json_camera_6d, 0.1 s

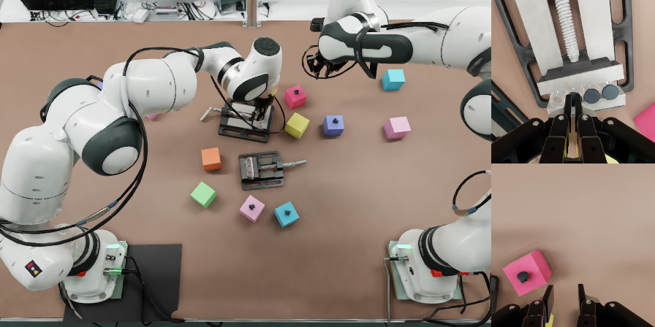R 270 -314 1065, 1 38 92, 100 -2 -1, 31. L 59 -173 1093, 1 36 93, 42 -85 32, 7. Camera 1035, -1 -36 -93
{"right": {"position": [0.270, -0.314, 1.065], "rotation": [-0.016, -0.924, 0.381, 1.000, -0.020, -0.006], "gripper": 0.031}, "left": {"position": [0.059, -0.173, 1.093], "rotation": [-0.910, -0.383, 0.160, 0.415, -0.851, 0.322], "gripper": 0.007}}

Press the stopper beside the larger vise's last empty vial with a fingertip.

{"right": {"position": [0.258, -0.314, 1.065], "rotation": [-0.016, -0.925, 0.380, 1.000, -0.020, -0.008], "gripper": 0.031}, "left": {"position": [0.059, -0.176, 1.090], "rotation": [-0.910, -0.383, 0.159, 0.415, -0.852, 0.319], "gripper": 0.006}}
